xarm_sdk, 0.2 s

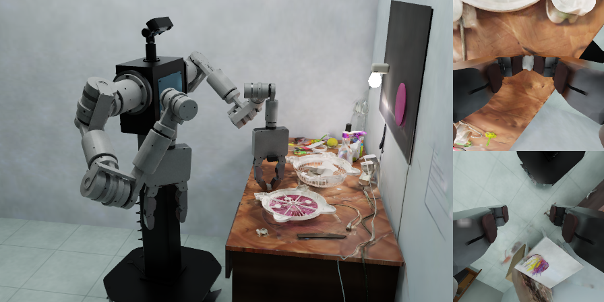R 269 -444 93, -10 2 -99, 68 73 -5, 101. L 491 120 11, 0 1 -100, -85 -53 0, 22. Camera 947 -1678 862, -32 88 -34, 94 34 0
right.set_servo_cartesian([269.2, -444.1, 93.0, -177.2, -5.1, 136.8])
right.set_gripper_position(850)
left.set_servo_cartesian([491.1, 120.3, 10.5, -179.9, 0.6, -58.0])
left.set_gripper_position(179)

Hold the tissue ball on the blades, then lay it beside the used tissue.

right.set_servo_cartesian([269.2, -444.1, 93.0, -177.3, -5.1, 136.8])
left.set_servo_cartesian([491.3, 120.9, 24.8, -179.7, 0.6, -57.9])
left.set_gripper_position(174)
